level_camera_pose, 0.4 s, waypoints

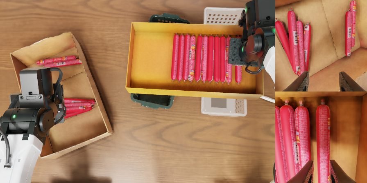R 224 740 261, 1 97 23, 100 1 -8, 21. L -297 715 147, -22 90 39, -3 -40 92, 35. Camera 875, -9 97 22, 100 9 0
R556685315501597523600501492021 L426679287478590539497460592035

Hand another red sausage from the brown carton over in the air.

R558673313501595532600502492020 L426679279474588539497459591036
